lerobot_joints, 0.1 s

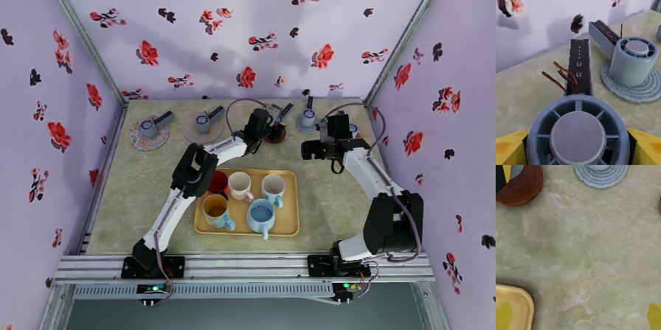R joints 6 84 61 -33 0 0, 372 -264 151, 56 6 -83, 10 -99 -1, 93. L joints -38 147 114 10 -1 0, 555 -123 85, 73 -55 -41, -60 -80 1, 59. Camera -168 2 960, 51 -1 -86, -1 -100 1
{"right_j1.pos": 5.9, "right_j2.pos": 83.6, "right_j3.pos": 60.8, "right_j4.pos": -33.1, "right_j5.pos": -0.3, "right_j6.pos": 0.0, "right_grip.pos": 99, "left_j1.pos": -37.5, "left_j2.pos": 147.4, "left_j3.pos": 114.0, "left_j4.pos": 9.6, "left_j5.pos": -0.7, "left_j6.pos": -0.5, "left_grip.pos": 63}

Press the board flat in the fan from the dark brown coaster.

{"right_j1.pos": 5.9, "right_j2.pos": 83.6, "right_j3.pos": 60.8, "right_j4.pos": -33.1, "right_j5.pos": -0.3, "right_j6.pos": 0.0, "right_grip.pos": 100, "left_j1.pos": -37.4, "left_j2.pos": 149.0, "left_j3.pos": 114.0, "left_j4.pos": 9.4, "left_j5.pos": -0.5, "left_j6.pos": -0.5, "left_grip.pos": 20}
